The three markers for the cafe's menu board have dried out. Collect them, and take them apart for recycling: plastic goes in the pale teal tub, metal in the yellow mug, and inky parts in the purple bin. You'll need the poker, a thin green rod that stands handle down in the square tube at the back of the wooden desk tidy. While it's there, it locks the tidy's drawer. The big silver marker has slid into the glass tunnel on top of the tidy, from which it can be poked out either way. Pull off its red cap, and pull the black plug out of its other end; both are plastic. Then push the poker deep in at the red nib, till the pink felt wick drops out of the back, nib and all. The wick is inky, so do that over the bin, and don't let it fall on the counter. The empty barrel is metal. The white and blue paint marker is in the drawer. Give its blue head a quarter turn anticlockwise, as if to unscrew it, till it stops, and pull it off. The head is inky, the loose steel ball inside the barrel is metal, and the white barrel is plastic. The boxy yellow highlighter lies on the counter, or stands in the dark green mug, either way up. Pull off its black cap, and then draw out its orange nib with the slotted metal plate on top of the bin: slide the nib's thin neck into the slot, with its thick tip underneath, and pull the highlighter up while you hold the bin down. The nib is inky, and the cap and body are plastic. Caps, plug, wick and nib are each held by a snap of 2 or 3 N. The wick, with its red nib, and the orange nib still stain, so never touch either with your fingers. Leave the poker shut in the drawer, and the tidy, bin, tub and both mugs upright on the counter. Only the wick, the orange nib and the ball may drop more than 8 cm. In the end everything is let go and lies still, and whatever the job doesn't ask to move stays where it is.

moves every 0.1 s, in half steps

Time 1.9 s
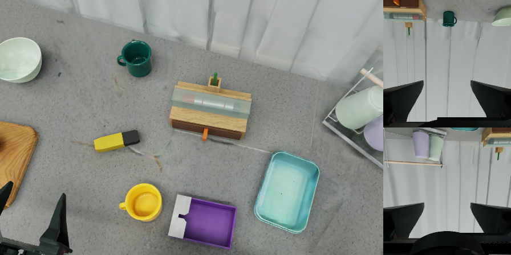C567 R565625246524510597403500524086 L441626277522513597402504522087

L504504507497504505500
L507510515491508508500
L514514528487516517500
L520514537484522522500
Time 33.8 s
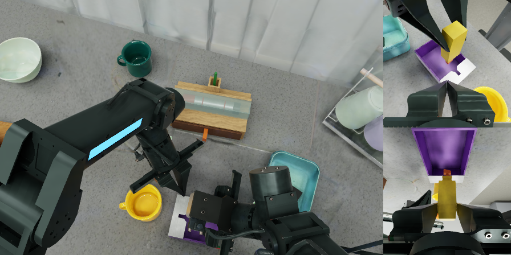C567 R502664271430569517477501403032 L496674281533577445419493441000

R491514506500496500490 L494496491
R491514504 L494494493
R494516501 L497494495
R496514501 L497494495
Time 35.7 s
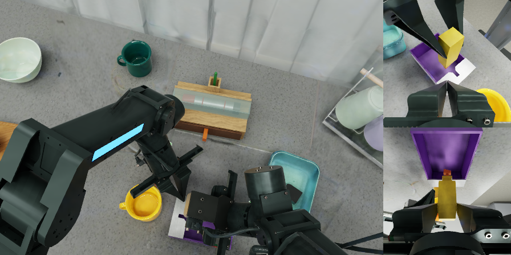C567 R501667271430569516479501402032 L496678279533576444418493443000

R486502503 L496544499503502505500
R478502504 L493532504503500505500
R475500507 L495522503
R473500510 L495520503
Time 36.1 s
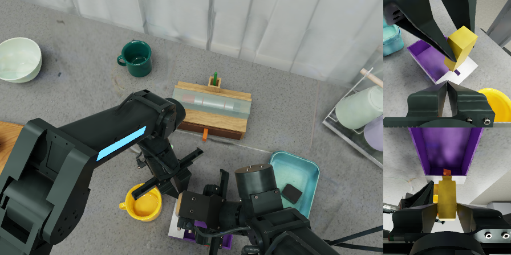C567 R496667272429568515480501402032 L496681278533576444418493443000

R475502509 L495520503
R481502508 L494520501503502505500
R487502505 L495520503503502505500
R495500505 L495520503503502505500
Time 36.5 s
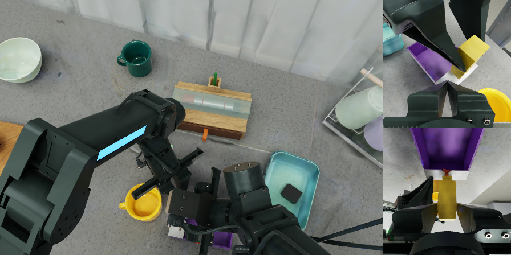C567 R493667273429568515480501402032 L496681278533576444419493442000

R499496504502502500490 L494520501503502505500
R497488507502502502490 L494518501505502505500
R494480511505500505490 L494518501505502505500
R490474512507500507490 L494520501505502505500
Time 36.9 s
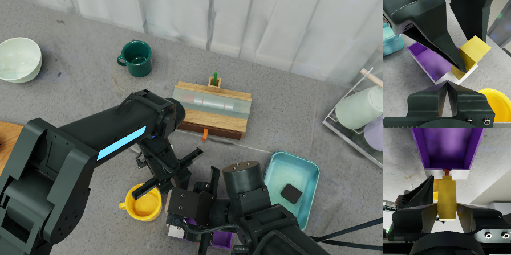C567 R493667273429568516480501402032 L496681278533576444419492442000

R487466515510498508490 L494518501505502505500
R487462517510498510490 L494520501505502505500
R485460515510498510490 L494520501505502505500
R487458515508498509490 L495518503505504505500
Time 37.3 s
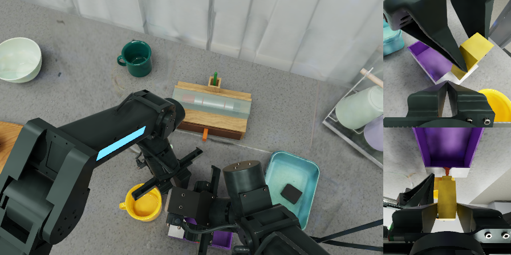C567 R492665274429568516479502402032 L496681278533576444419493442000

R488458513507498507490 L495518503505504505500
R493462506505498505490 L494520501505504505500
R496468501502500502490 L492520500503504505500
R500476498498500498490 L493520504505504505500
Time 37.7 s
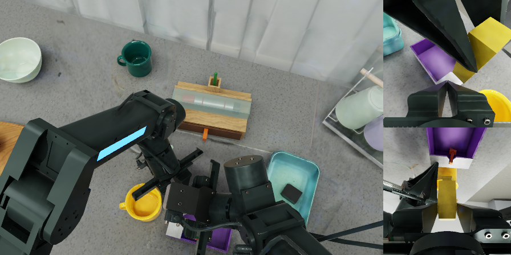C567 R491659275427566518480504402032 L496681278533576444419492442000

R507486493495502495490 L493520506505502505500
R511488492494502493490 L493518506505502505500
R509490496496504493490 L493518504505502505500
R508496498497504495490 L493520506505504505500
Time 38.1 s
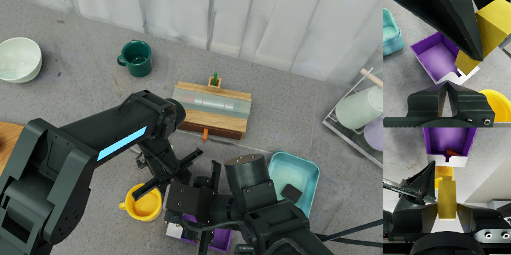C567 R492657273428568516480501402032 L496681278533576444419492442000

R504500501 L493520504505504503500
R504500501 L493520504505504505500
R503498504 L493520506507502503500
R502500502 L493518506507502505500
